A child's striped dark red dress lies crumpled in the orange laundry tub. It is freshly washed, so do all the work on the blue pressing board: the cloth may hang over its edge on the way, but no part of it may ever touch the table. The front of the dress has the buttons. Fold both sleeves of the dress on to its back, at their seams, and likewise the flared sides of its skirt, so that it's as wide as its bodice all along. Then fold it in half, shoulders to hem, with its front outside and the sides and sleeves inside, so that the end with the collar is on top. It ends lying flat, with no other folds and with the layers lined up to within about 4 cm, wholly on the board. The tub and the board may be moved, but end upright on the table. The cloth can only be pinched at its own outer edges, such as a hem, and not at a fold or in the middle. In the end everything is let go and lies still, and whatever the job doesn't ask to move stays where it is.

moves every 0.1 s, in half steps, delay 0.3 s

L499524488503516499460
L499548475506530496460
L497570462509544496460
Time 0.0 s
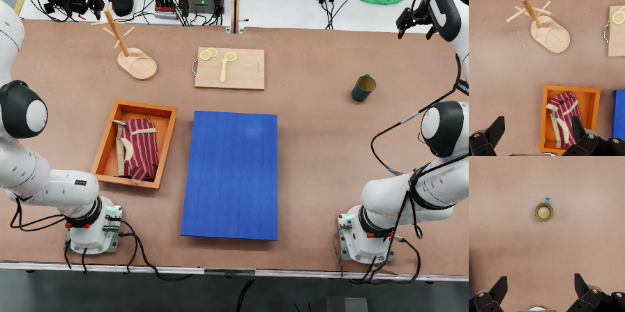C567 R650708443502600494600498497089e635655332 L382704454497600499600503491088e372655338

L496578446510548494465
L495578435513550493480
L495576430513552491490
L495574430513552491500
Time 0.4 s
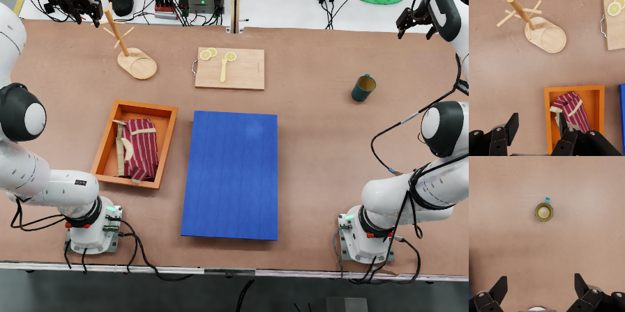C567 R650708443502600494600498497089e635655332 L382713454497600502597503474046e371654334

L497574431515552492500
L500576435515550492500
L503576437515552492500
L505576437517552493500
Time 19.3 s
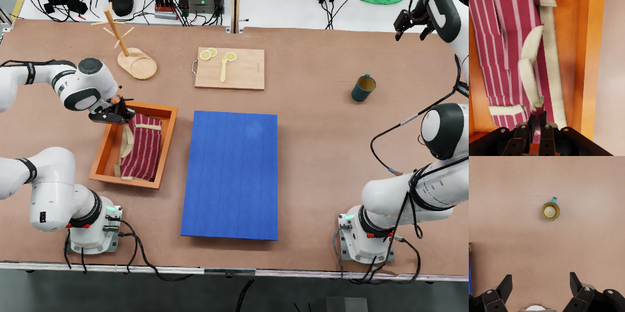C567 R646707441499600494600501505079e634654329 L394793412501600501401501512011e320672334

R455490452502482510500 L513424453493488501490
R451490450503480513500 L516414452493488501490
R459490457504484511500 L513430457492490503490
R458490454504484511500 L515430458492490503490
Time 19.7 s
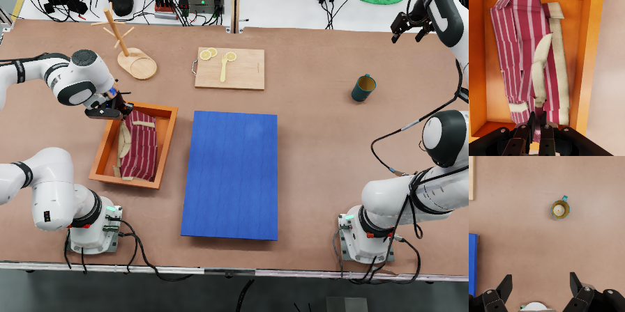C567 R640705436495600494599505514079e633653324 L396779409502600501400502505011e315675326

R457488453504484511500 L516428456492488503490
R451488450504482511500 L516418455492486503490
R458490454502484510500 L516432456492488503490
R458490454504484511500 L517432457492488503490
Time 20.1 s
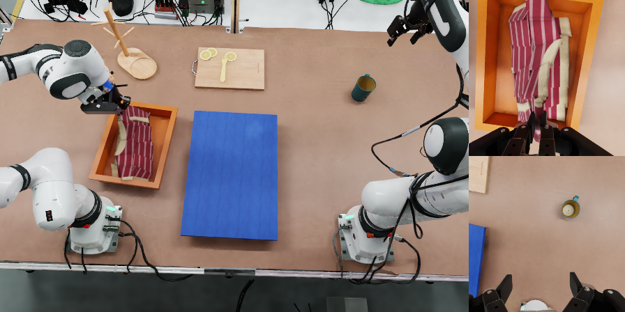C567 R635704433492600495598509520079e633653320 L396769408502600501400502499011e312677322

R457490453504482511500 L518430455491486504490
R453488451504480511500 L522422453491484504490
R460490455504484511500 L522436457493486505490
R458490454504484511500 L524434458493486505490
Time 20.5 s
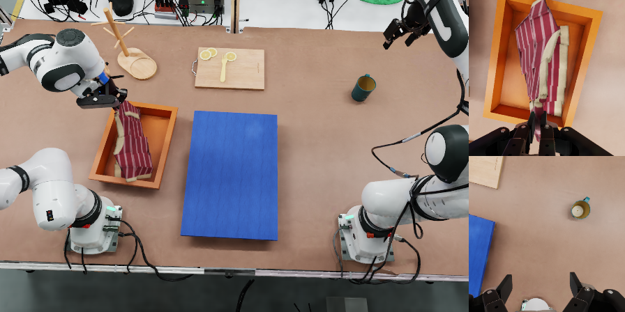C567 R630702429489599496595512528079e633653316 L397756406502600501400502490011e311678319

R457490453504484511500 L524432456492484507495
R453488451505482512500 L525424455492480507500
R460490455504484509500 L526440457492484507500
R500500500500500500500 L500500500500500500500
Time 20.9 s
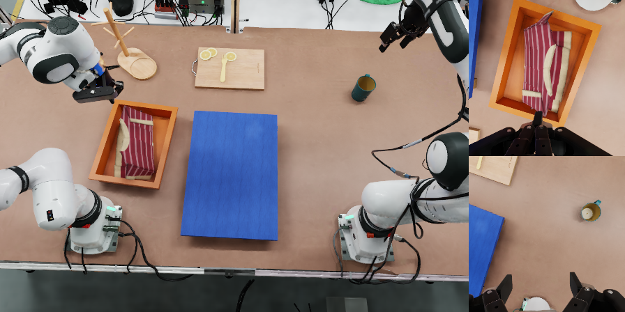C567 R625701425485599496592515535079e632653312 L398744404501600502402501480000e312677317

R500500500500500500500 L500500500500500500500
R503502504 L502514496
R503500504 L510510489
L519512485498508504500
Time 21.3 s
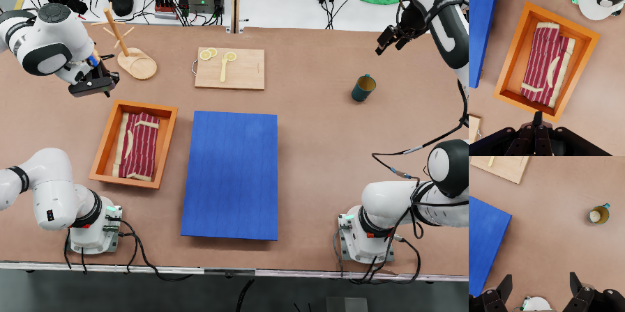C567 R622700422484599496591516539079e632653310 L396735405501600503404502472000e313677315

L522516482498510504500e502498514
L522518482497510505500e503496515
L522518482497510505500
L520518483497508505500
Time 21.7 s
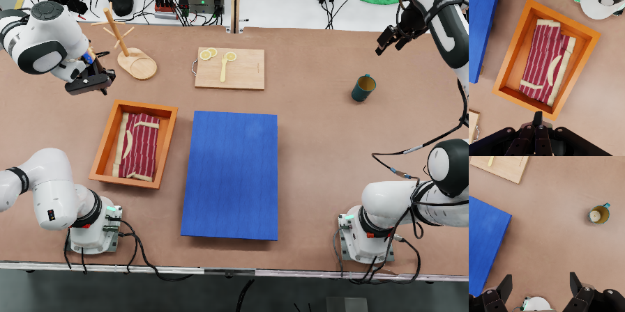C567 R622700422484599496591516539079e632653310 L395734406502600504404503471000e312677315

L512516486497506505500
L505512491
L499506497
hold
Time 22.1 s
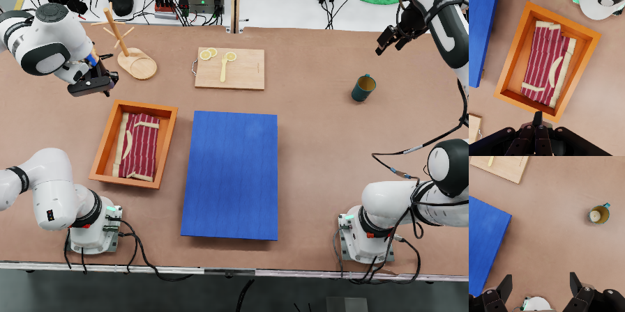C567 R622700422484599496591516539079e632653310 L398736403501600503403502475000e312677316

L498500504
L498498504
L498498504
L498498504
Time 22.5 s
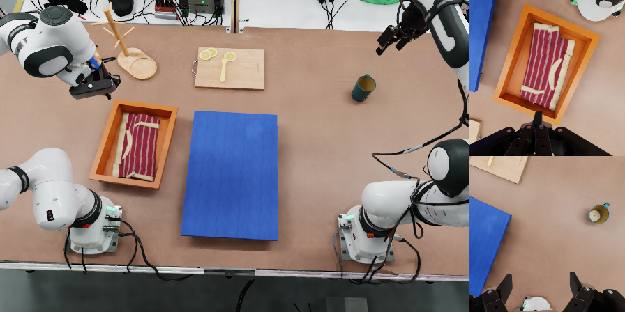C567 R622700423484599496591516539079e632653310 L398737403501600502403501475000e312677316

L498498504
L498498504
L498496504
L498496504
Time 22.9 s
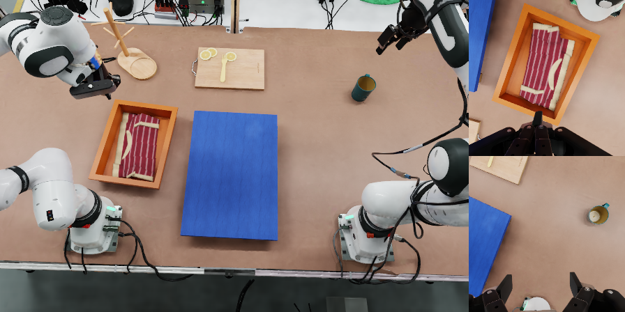C567 R622700423484599496591516539079e632653310 L398737403500600502403501475000e312677317

L498496504
L499498502
L497498501
hold
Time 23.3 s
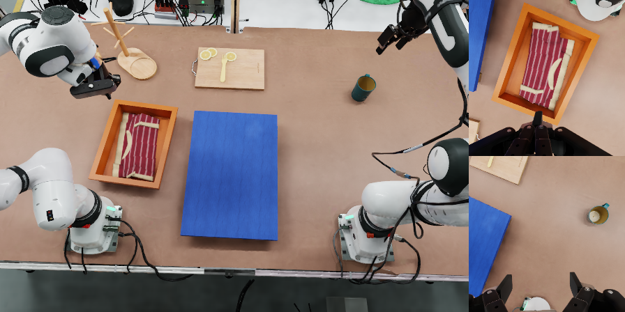C567 R622700423484599496591516539079e632653310 L398737403500600502403501475000e313677317

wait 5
L496530507501486498500
L491558513499472497500
L493566514499470497500
L494586517499466497500
L495596518500462496500
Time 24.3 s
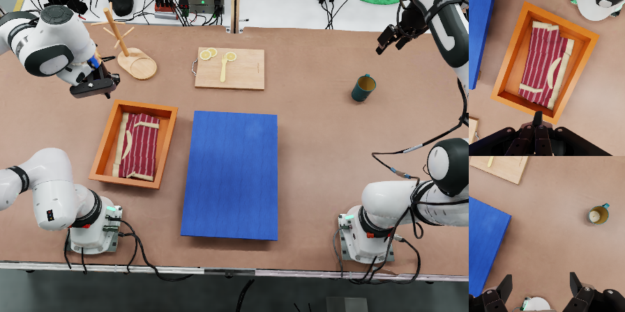C567 R622700423484599496591516539079e632653310 L396739404499600502405500468000e314676316

L499584515500468496500
L498590517500466496500
L497592519500462496500
L498580517500466496500
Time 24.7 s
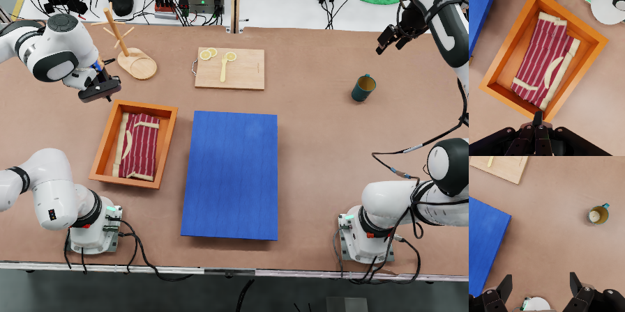C567 R622700423484599496591516539079e632653310 L394749407498600502411499453000e316674315

L496588516500464496500
L495592518500460496500
L497580514500466496500
L495586513500464496500
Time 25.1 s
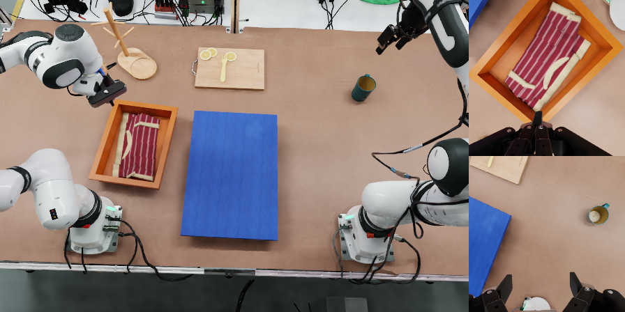C567 R622700423484599496591516539079e632653310 L392761410498600501422499437000e320670316

L494590517502460496500
L497580514502464496500e548470524
L495588515502462496500e557466534
L492592516501460498500
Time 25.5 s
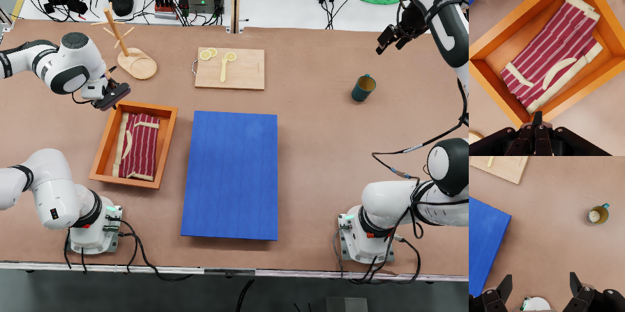C567 R622700423484599496591516539079e632653310 L390771412498600500433499425000e325667318

L494582512499464497500
L493586514499462497500
L497590514498458495500
L505578512498464495500
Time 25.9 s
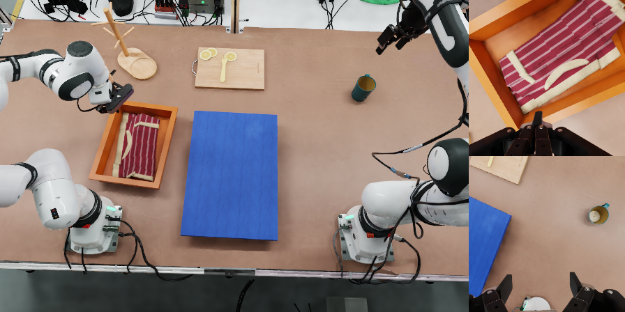C567 R622700423484599496591516539079e632653310 L387784415497600501450499414000e334662324

L505584512498462495500
L504590513498458495500
L504574511500466496500
L496574512500470500500
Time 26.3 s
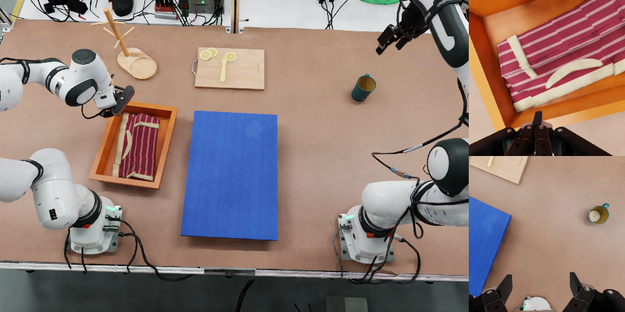C567 R622700423484599496591516539079e632653310 L386795417498600500465499406000e346658332

L495574511500472500500
L495574511503478499500
L494574512503482499500e487528579
L501572507502484496500e450536580
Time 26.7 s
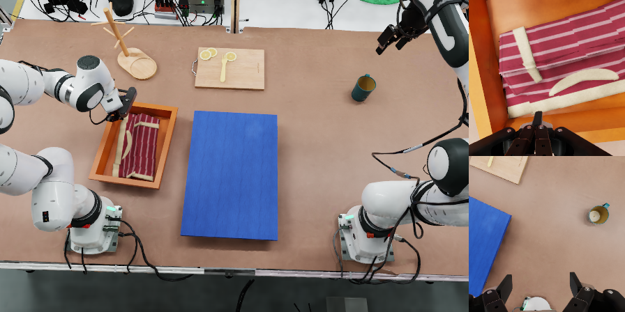C567 R622700423484599496591516539079e632653310 L386804418499600498477498403000e357656340

L506576501499486493500e430542585
L515578492496490489500e423546584
L525576486493492483500
L528564489493494483500
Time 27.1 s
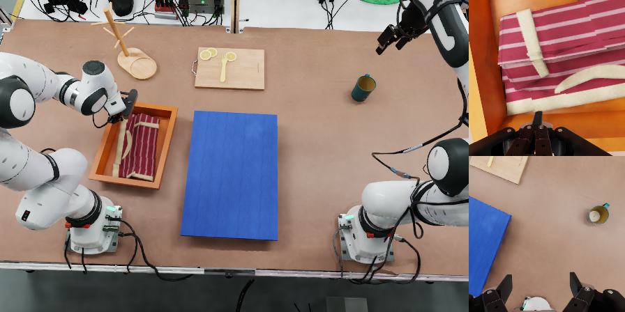C567 R622700423484599496591516539079e632653310 L382811421492600503481501402000e361658347

L523552494495494484500
L521542497497494487500
L521538497496494489500
L522532496498494490500
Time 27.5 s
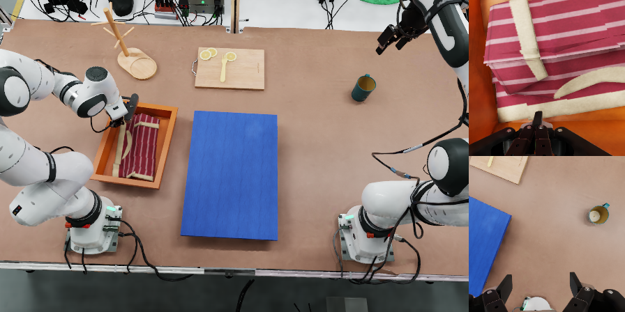C567 R622700423484599496591516539079e632653310 L383817420495600501482500402000e356661353

L521526495497496492500
L526524493497496492500
L530522490497496492500
L530522490497496492500
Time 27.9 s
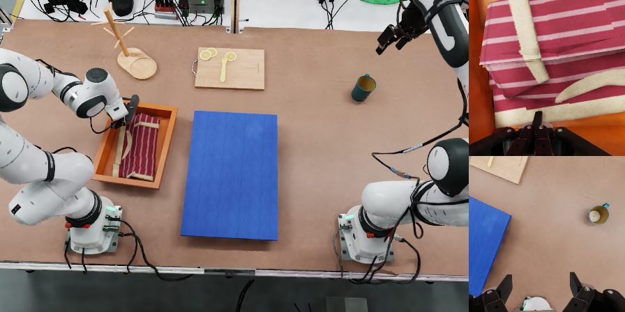C567 R622700423484599496591516539079e632653310 L383819420496600501482500402000e354663356

L530522489497494492500
L531522487497494492500
L529522488497494492500
L524522488496496491500
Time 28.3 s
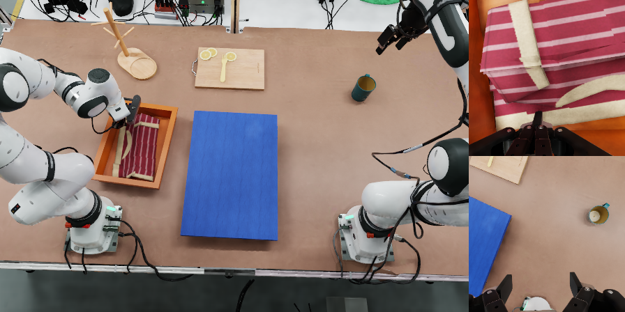C567 R622700423484599496591516539079e632653310 L385819420496600501482500402000e355663356

L520522488496496491500
L517522488496496491500
L517522488496496491500
L517522488496496491500
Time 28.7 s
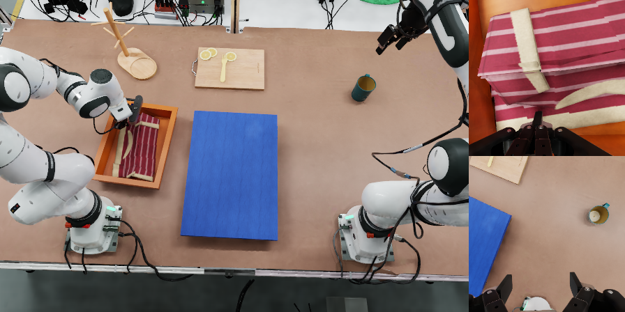C567 R622700423484599496591516539079e632653310 L387819420496600501482500402000e355663356

L514522489497496492500
L512516495499496493500
L508510497
L506504501
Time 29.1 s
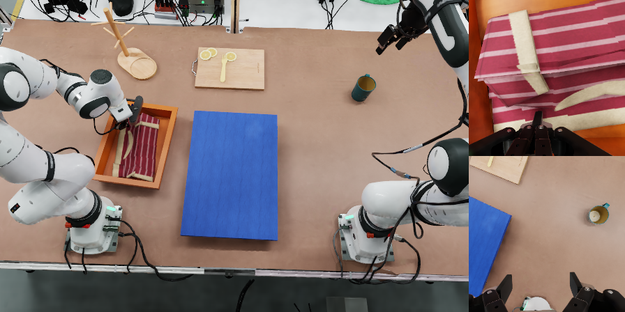C567 R622700423484599496591516539079e632653310 L388820418497600500483499401000e354663357

L505506498
L505506498
L505506498
L505504498
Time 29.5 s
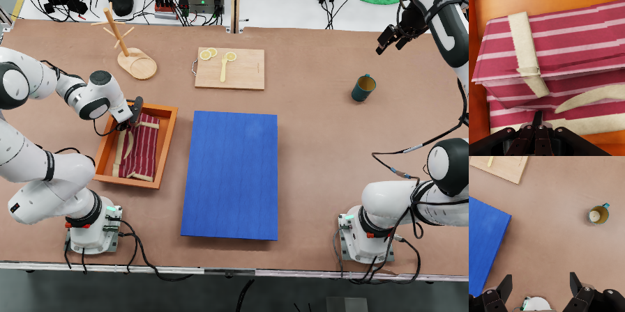C567 R622700423484599496591516539079e632653310 L388821418498600500485499401000e353664358

L505504498
L505506498
L505506498
L505506498
L505504498
L505504498
L505506498
L505506498
L505506498
L504508497
L504510497
L504510497
L502512496
L502512496
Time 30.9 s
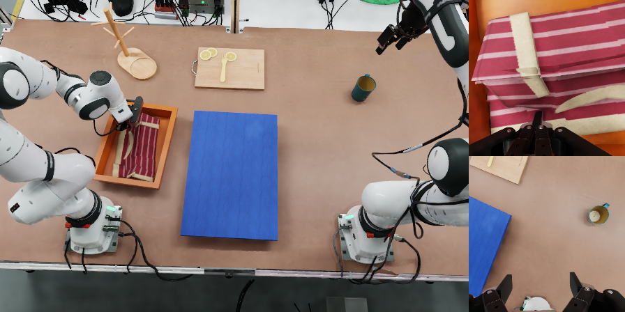C567 R622700423484599496591516539079e632653310 L388821419499600500485500401000e353664358

L502512496
L511512492
L517512488
L523512485
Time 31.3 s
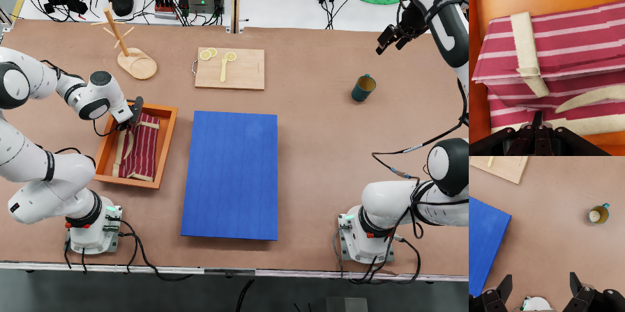C567 R622700423484599496591516539079e632653310 L388821419499600501485501401000e353664358

L530512481
L530512481
L535512480
L539512477496502495500
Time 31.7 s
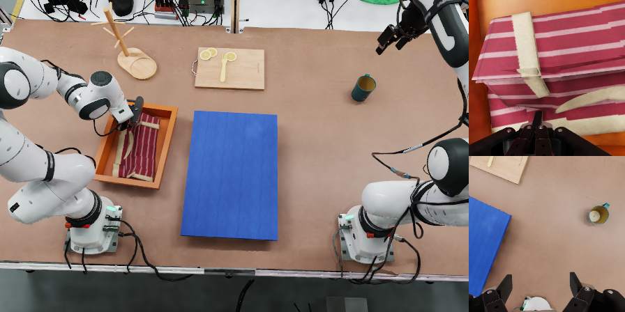C567 R622700423484599496591516539079e632653310 L388821419498600501485501401000e354664358

L540512475496502495500
L537504476496502495500
L535498475496502495500
L533498474496500495500
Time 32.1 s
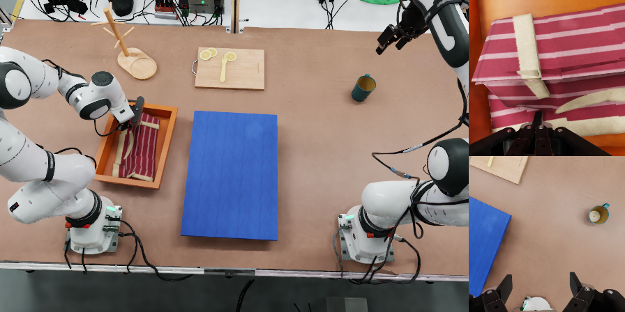C567 R622700423484599496591516539079e632653310 L389821419498600502485501401000e354664358

L532498476496500495500
L531500475496500495500
L526500475496500495500
L521500477495498497500
